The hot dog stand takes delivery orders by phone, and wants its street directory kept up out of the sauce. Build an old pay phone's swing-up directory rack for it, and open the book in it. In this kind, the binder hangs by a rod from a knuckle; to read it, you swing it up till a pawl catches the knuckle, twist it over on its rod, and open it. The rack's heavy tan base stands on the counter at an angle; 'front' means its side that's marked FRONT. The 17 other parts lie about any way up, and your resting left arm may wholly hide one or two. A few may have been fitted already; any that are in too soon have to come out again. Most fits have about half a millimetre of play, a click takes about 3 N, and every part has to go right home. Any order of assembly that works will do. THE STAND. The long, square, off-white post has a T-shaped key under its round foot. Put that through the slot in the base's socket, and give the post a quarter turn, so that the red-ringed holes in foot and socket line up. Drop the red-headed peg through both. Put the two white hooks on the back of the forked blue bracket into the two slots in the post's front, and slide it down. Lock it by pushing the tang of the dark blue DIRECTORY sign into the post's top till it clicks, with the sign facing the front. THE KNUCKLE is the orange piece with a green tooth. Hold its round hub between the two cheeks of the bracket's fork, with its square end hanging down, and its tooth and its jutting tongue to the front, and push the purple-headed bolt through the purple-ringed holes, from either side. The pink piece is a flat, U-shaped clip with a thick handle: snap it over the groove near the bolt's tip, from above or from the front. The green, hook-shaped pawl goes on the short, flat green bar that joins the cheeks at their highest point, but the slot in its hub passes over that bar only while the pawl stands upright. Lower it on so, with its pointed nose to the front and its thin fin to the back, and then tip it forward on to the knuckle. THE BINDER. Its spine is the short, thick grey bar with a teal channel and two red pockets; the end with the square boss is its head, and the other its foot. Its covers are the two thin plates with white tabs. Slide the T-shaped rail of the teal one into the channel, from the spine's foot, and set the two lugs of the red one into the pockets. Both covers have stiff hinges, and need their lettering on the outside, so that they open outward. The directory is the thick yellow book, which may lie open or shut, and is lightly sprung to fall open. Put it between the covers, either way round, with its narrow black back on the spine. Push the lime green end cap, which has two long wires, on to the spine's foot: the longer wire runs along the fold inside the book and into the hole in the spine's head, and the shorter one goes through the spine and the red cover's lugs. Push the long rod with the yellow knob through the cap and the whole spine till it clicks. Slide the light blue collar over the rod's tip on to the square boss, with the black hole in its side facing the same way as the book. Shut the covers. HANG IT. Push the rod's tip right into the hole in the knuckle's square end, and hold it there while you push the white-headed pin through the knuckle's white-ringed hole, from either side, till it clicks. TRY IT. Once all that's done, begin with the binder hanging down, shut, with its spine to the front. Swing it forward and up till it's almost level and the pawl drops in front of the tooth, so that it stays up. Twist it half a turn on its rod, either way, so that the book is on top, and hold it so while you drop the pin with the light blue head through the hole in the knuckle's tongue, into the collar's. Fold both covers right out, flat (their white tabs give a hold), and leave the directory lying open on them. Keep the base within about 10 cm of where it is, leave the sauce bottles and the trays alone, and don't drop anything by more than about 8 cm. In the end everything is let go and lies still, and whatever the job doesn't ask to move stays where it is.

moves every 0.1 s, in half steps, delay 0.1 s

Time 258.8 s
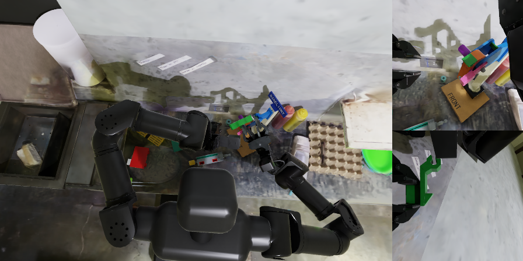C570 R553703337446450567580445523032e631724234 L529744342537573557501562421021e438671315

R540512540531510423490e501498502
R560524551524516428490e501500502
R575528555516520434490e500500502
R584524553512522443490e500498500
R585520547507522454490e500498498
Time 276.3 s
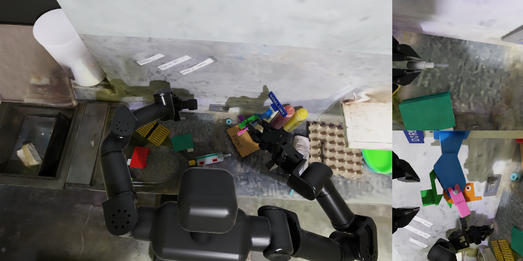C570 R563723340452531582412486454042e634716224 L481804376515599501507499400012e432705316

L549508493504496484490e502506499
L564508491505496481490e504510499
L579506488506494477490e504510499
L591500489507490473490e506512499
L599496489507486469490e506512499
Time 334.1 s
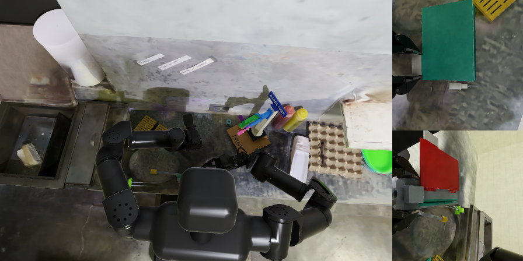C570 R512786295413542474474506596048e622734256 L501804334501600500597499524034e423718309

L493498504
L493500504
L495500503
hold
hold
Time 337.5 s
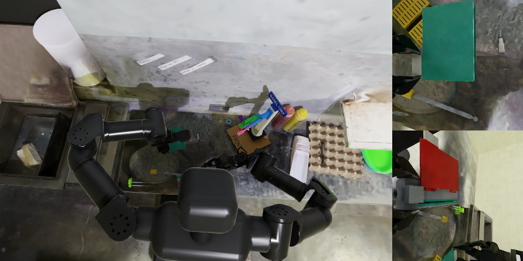C570 R512786295413542474474506596048e622734256 L464788328497600503517504401034e406691305

L476490482500538502490e483454484
L476490480499536504490e484450482
L471490483501536504490
L476492482499538504490
L472492479499536504490
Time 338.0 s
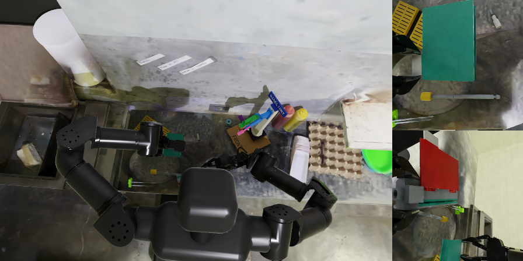C570 R512786295413542474474506596048e622734256 L458785325497600504482504402034e401681300

L474490479499536504490
L475492477499536504490
L476492480499536504490
L475494477499536504490
L474494479499536504490
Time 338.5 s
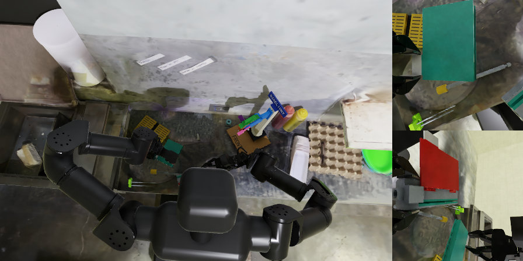C570 R512786295413542474474506596048e622734256 L453783320496600505450503413034e397672294

L475494477497536503490
L476494480499536504490
L477494478499536504490
L477492476499538506490
L477492478501538506490
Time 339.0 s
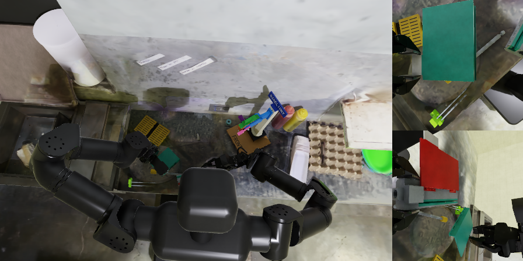C570 R512786295413542474474506596048e622734256 L448782315496600506424501435034e395665287

L477494478501536506490
L477494476499536506490
L479494476498538508490e415582424
L485498476498534501490e394640394
L491496479500532498490
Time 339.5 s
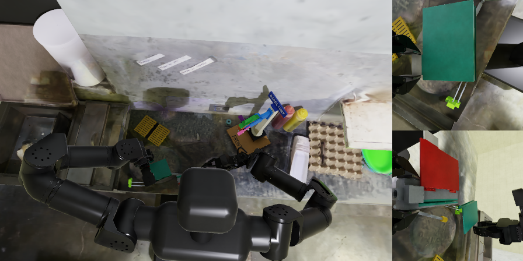C570 R512786295413542474474506596048e622734256 L442780308492599506406495466034e388669278

L509498496502518499490
L527502508e504514517
L521502507
L511502498
L510502500
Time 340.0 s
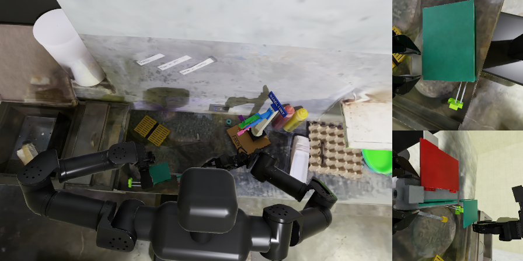C570 R512786295413542474474506596048e622734256 L445780308494599508403496475034e380686270

L512502503e506504516
L514502501e506506516
L516502502
L516502502
L510500502
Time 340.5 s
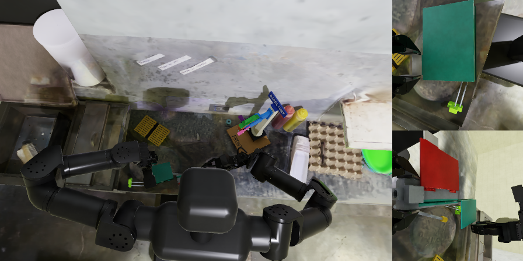C570 R512786295413542474474506596048e622734256 L448781308494599508403496475034e381686273

L504500499
hold
hold
hold
hold
hold
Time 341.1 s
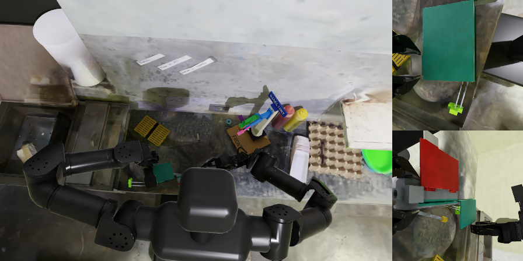C570 R512786295413542474474506596048e622734256 L448781308493599508403496475034e382685275

hold
hold
hold
L506502501
L512502503500498498490
L512502503
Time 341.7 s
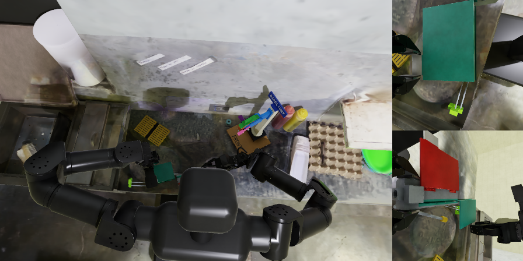C570 R512786295413542474474506596048e622734256 L449781309494599508403496475034e383684276

L506502501
hold
hold
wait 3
L504500501
L508500502
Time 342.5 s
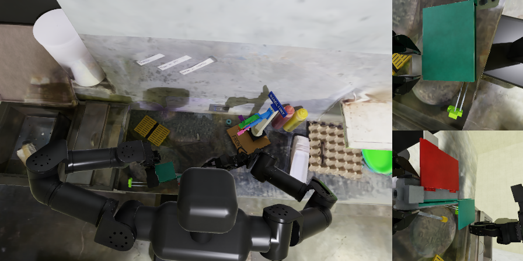C570 R512786295413542474474506596048e622734256 L451781309494600508403496475034e384683278

L510500502
L510502502
L505500503
hold
hold
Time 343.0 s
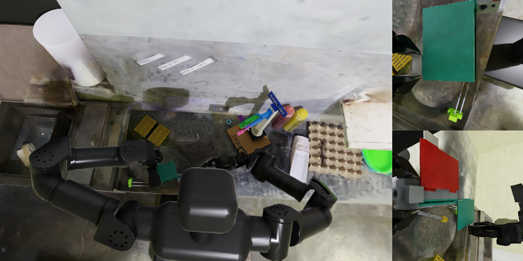C570 R512786295413542474474506596048e622734256 L452781309494600508403496475034e386682281

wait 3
L512502503500498500490
L521502507
L517502506
L514502503
L516502504
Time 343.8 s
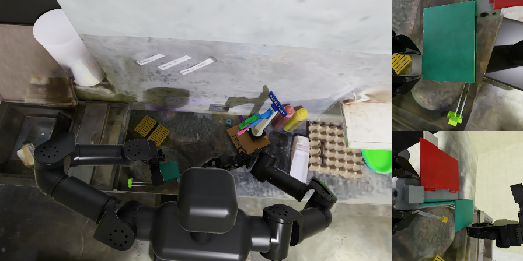C570 R512786295413542474474506596048e622734256 L455782310494600508403496474033e388681285

L518502504
L510502502
L509502504
L511502505
L513500505
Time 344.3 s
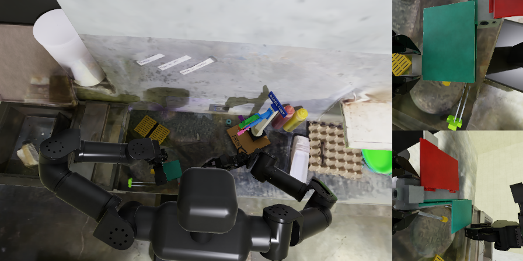C570 R512786295413542474474506596048e622734256 L459782311494600508403496474034e391680289

L513500505
L509502504
L503502503
hold
hold
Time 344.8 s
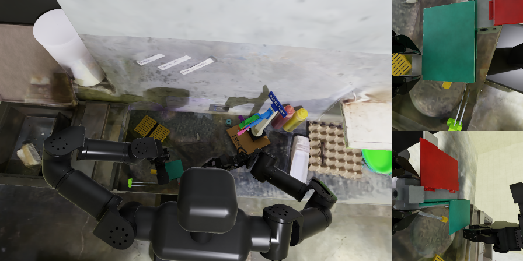C570 R512786295413542474474506596048e622734256 L461782312494600508403496475034e393680292

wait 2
L504500501
L508500502502498499490
L519500507
L527500508
L533500510
L531502509
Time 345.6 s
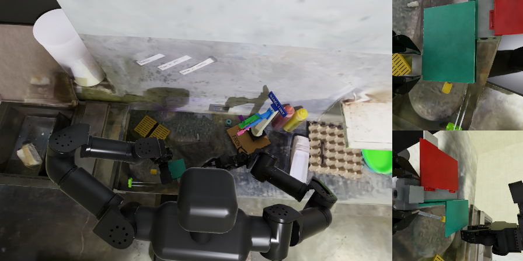C570 R512786295413542474474506596048e622734256 L465782313494599508404497473033e396680295

L529500509
L525500508
L521500507
L512500503
L510500502
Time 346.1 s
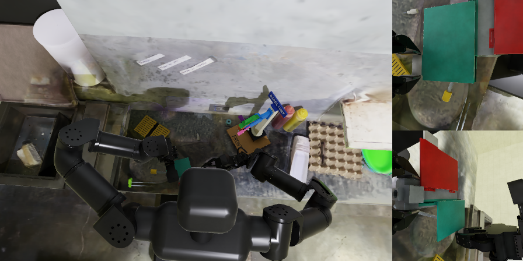C570 R512786295413542474474506596048e622734256 L470783314495599509404497474033e402680300

L513500505
L515500506
L515500506
L511500505
L505500503
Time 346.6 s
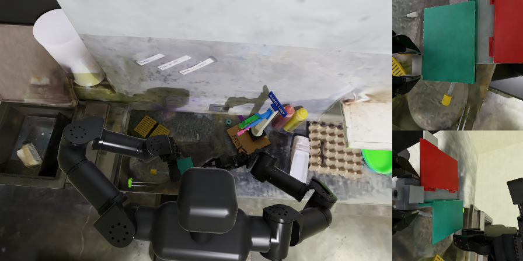C570 R512786295413542474474506596048e622734256 L473783315495599508404497474033e404681303

hold
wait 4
L505500503
L509500504500498498490
L515500506
L519500507
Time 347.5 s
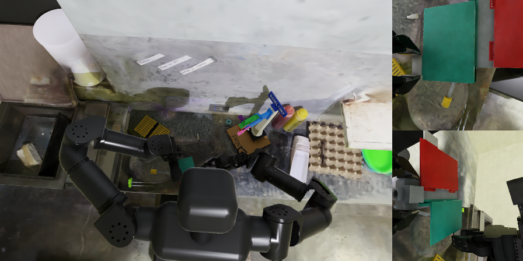C570 R512786295413542474475506596048e622734256 L475783316495600508404497473033e406681304

L519500507
L515500506
L513500505
L515500506
L512500503
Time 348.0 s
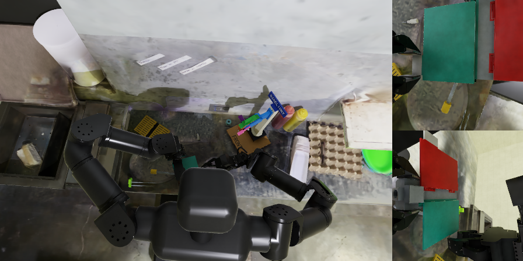C570 R512786295413542474474506596048e622734256 L479783317495600508404498473034e409682306

L506500501
hold
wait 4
L500500500500500500514
L500500500500500500512
L500500500500500500510
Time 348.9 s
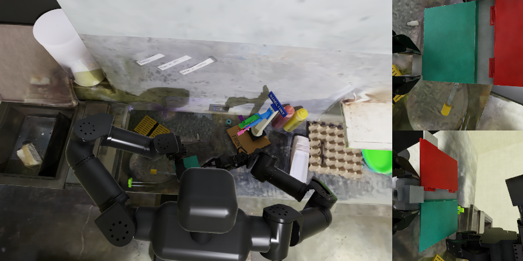C570 R512786295413542474474506596048e622734256 L480783317495599509404498473038e410682307

hold
hold
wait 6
L502482499e497490497
L505448495e490476489
L504436499e487470485
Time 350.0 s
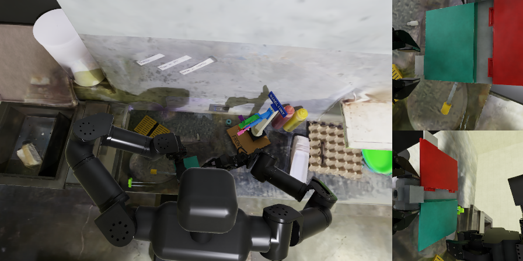C570 R512786295413542474474506596048e622734256 L480781316495600508404497473044e410681307

L503460505e488484489
L499488506
L497498503
L495498503
L495498503
L497498503
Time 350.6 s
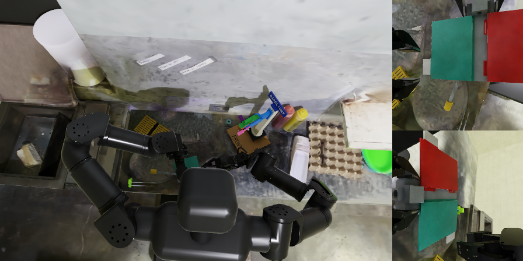C570 R512786295413542474474506596048e622734256 L481775316495599509404498474044e409677305

hold
L504500507500496498500e500504500
L518502521500486492500e501514504
L539504542498474481500e501528506
L554504566497460470500e499542506
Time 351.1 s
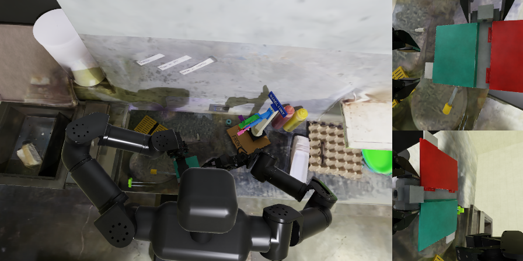C570 R512786295413542474474506596048e622734256 L484775319499600508406502467044e408680305

L558504592496448464500e497554505
L551504613497436462500e497564503
L534506632495426460500e496572499
L505514643493416459500e492576492
L466526650490406463500e491580486
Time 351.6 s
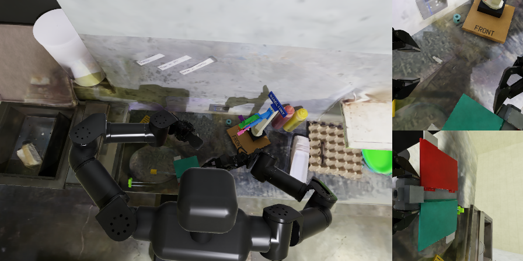C570 R512786295413542474474506596048e622734256 L496775346527595513442527423044e408694306

L425542640487402468500e488580481
L386560623485402476500e488576474
L351580596479402483500e485572468
L332594558476404488500e486566466
L324600521475410492500e483558461
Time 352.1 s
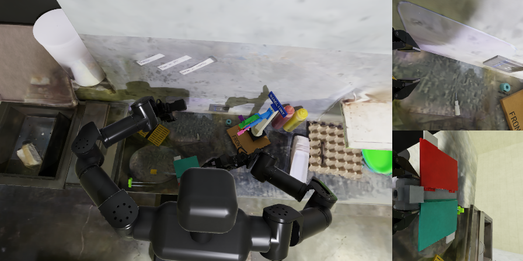C570 R512786295413542474474506596048e622734256 L471789377530591528528520406044e405712300

L332598488474422496500e485550461
L349590468473434500500e486540466
L374576457475446500500e491532471
L409556460482460500500e491522477
L445532472489476502500e494512484
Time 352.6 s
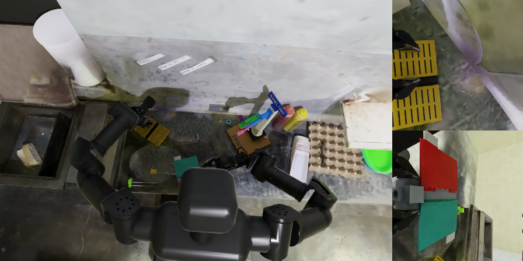C570 R512786295413542474474506596048e622734256 L434810372516596522578501437044e401722292

L478512489496490501500e498506493
L497502497
hold
hold
hold
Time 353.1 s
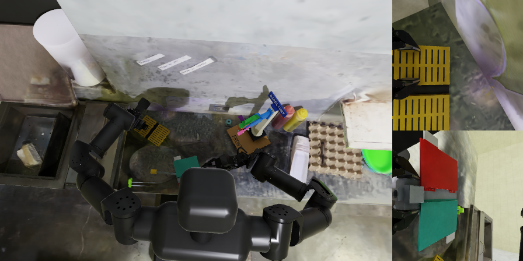C570 R512786295413542474474506596048e622734256 L429813370514597520582500443044e401724291

hold
L500512502500500500540
L503520503500500500540
L508526502500502500536
L519528505500502498518
L518528504498502500507
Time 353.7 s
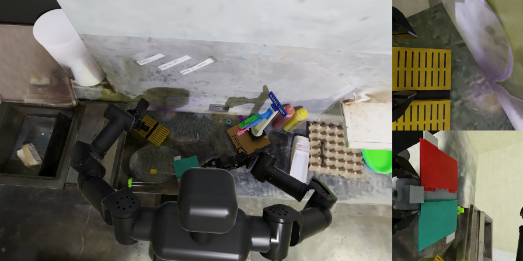C570 R512786295413542474474506596048e622734256 L428816371514597521583500444086e402725291

L518528504
L519526505
L517524506
L516516504500502498460
L516510500500502498460
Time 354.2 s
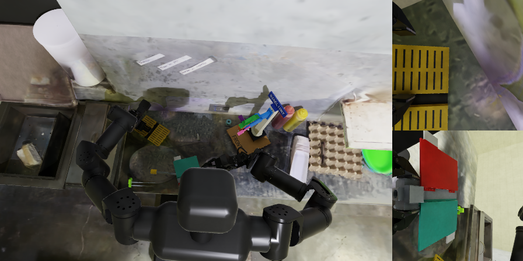C570 R512786295413542474474506596048e622734256 L428821372514597520583500444091e405727292

L515510495500502500460
L507516489500502502460
L495520485499500504460e510512500
L500500500500500500460
L500500500500500500464
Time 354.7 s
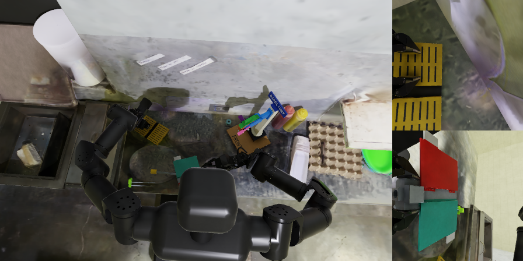C570 R512786295413542474474506596048e622734256 L432817373517596522582498443030e404726292

L494510501500500502478
L499508498500500502493
L506504499
L507504498
L507504498
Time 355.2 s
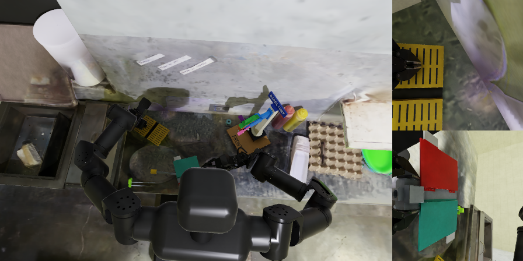C570 R512786295413542474474506596048e622734256 L430818373516596522583499444000e404726292

L507504498
L507504498
L507500498500502500540
L507498498500502500540
L507500496499500498540
L502500499499500498540
L501504496498500500540
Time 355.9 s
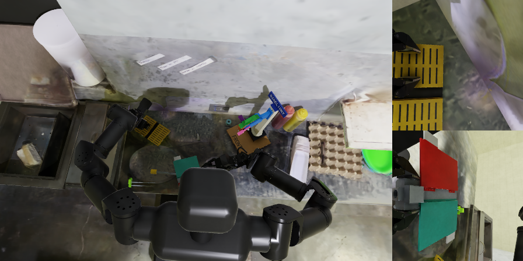C570 R512786295413542474474506596048e622734256 L431818373516596522582499443045e404726292

L501508496500500502540
L503510497499502504525
L505510495498502501512
L504504499
L501498504
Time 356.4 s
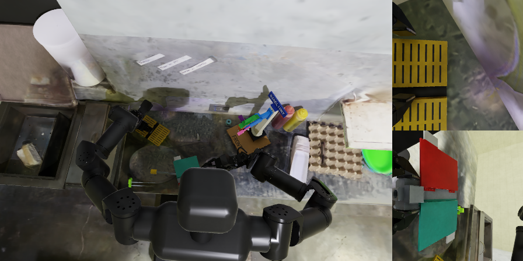C570 R512786295413542474474506596048e622734256 L431820371514597520582499443091e405727292

L503496505
L505496505
L505496505
L505496505
L503496505
L503498503
hold
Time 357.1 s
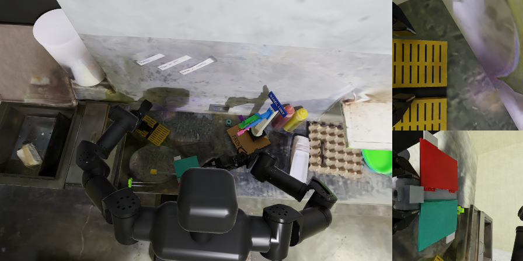C570 R512786295413542474474506596048e622734256 L431820371515597520582499443091e405727292

hold
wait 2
L499504504
L499510506
L497514503501500502500
L498512500
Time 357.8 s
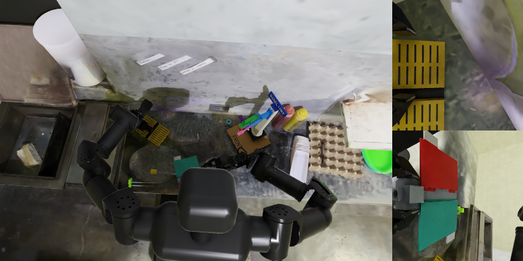C570 R512786295413542474474506596048e622734256 L431821372515597521582500443091e406728293

L499508496
L499506496
L499504498
L499504498
L499504498
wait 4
L499502498
L497504495
L497504497
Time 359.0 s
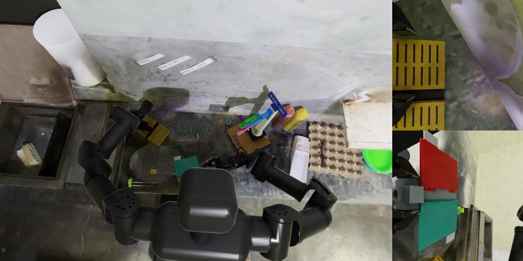C570 R512786295413542474474506596048e622734256 L431823372514597521582501443091e406728293

hold
L496500499500500500477
L496500499500500500477
L496500499500498500482
L495502497500498502488
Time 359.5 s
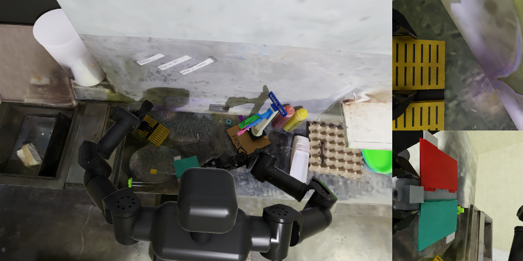C570 R512786295413542474474506596048e622734256 L431823372515597521582500443081e406728293

L495502497500500502488
L495502497498500500488
L497502497
L497502497
L496502499
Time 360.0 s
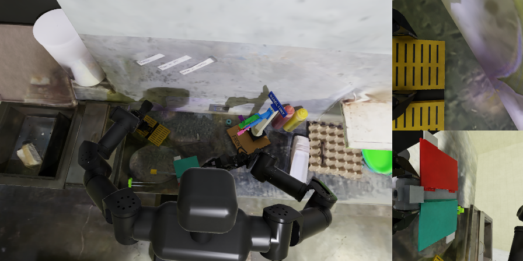C570 R512786295413542474474506596048e622734256 L431823372515597521582500443081e406728293

hold
L496500499
hold
L498480500
L498460500
L498438508
L498426516
L501424515
L501424513
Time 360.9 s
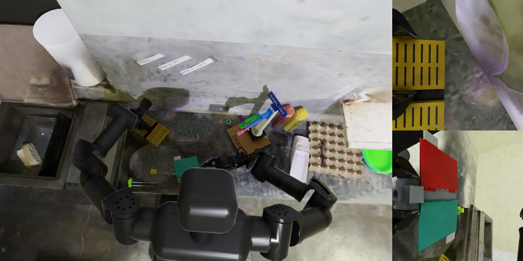C570 R512786295413542474474506596048e622734256 L431814370514597518582499443081e403725292

L501448515
L501472515
L500488508
L500490508
L500490508
L500490508
L500490508
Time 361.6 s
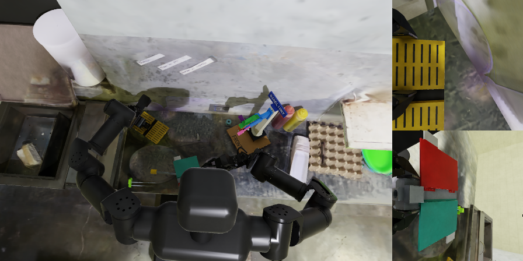C570 R512786295413542474474506596048e622734256 L431807371514597519582500443081e401722292

L501492504
L500496502
hold
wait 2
L508498502e500500500
L528488503502504499490e501496504
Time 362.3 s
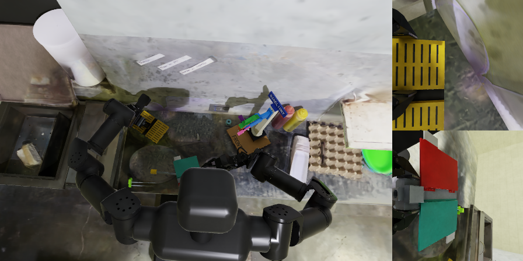C570 R512786295413542474474506596048e622734256 L431805372514597520582500443081e401721292

L561474504505510495490e504490509
L594462502506516491490e507486514
L616448497509520490490e510480519
L635440487509524490490e511476523
L647432472507526489490e514470528
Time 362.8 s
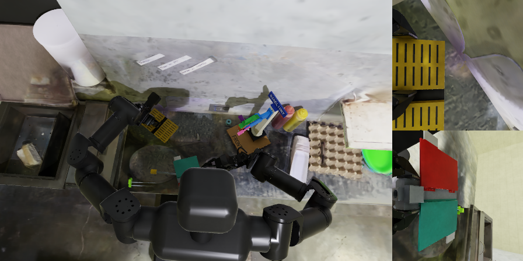C570 R512786295413542474474506596048e622734256 L449797371522595523576498435081e401718295

L651428454506530491490e516466528
L645426434506532493490e516464528
L636428413503532495490e514460526
L619434397501532496490e514456526
L600440384500532500490e515454524
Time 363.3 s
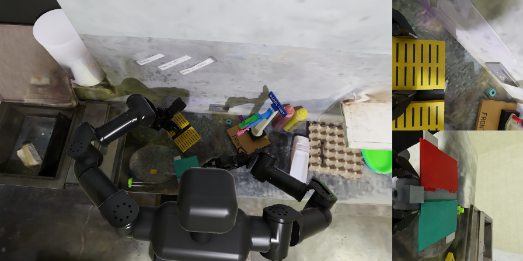C570 R512786295413542474474506596048e622734256 L482779355533592519559496419081e404708301

L577448375497532503490e515454522
L556456371496532507490e516454520
L532466374497528512490e515456516
L516472381495526511490e513458513
L501478393495522511490e512462511
